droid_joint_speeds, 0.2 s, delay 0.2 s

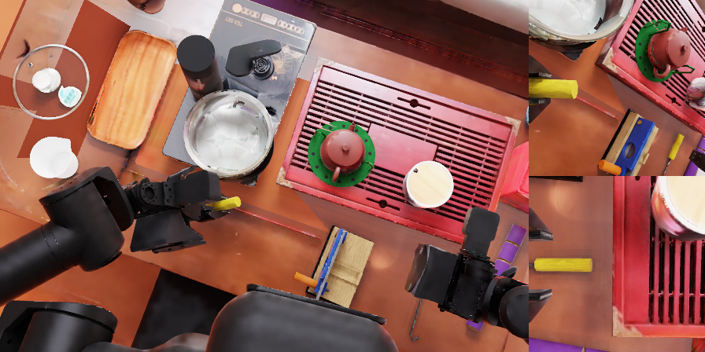R joints 8 -70 41 -121 -111 28 -56, 222 -289 87, 10 -2 -99, -11 -99 1, 45. L joints 21 57 -23 -134 15 43 -31, 255 145 136, 18 -59 -79, -94 -34 5, 18. Camera 156 37 1252, 15 3 -99, 21 -98 0

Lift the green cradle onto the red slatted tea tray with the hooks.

[0.00, 0.00, 0.00, 0.00, 0.00, 0.00, 0.00, 0.56, -0.10, 0.05, -0.10, 0.03, -0.11, 0.24, 0.00, 1.00]
